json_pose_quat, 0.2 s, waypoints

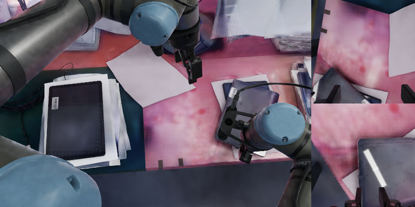R 280 -255 84, 25 -11 -96, 88 -39 27, 27. L 442 -81 205, -13 -12 -98, 93 34 -17, 85. Camera 19 11 826, 46 -1 -89, -2 -100 0
{"right": {"position": [0.280, -0.255, 0.084], "rotation": [0.114, 0.830, 0.541, 0.076], "gripper": 0.027}, "left": {"position": [0.442, -0.081, 0.205], "rotation": [0.020, -0.568, -0.818, 0.089], "gripper": 0.085}}

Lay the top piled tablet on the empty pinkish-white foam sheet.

{"right": {"gripper": 0.026}, "left": {"position": [0.477, -0.181, 0.167], "rotation": [0.029, -0.693, -0.717, 0.062], "gripper": 0.084}}
